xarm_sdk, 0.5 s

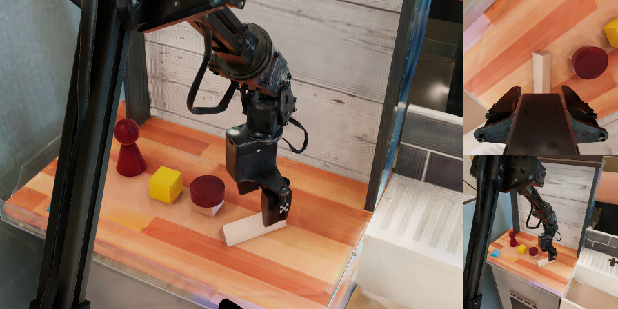R 346 42 45, 1 1 -100, 56 83 1, 52. Camera -124 -192 530, 67 39 -63, 50 -87 0
arm.set_servo_cartesian([345.5, 42.2, 44.5, 179.3, 0.0, 146.0])
arm.set_gripper_position(784)

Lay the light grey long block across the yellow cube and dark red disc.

arm.set_servo_cartesian([345.8, 39.8, 29.3, 179.5, 0.5, 146.0])
arm.set_gripper_position(704)
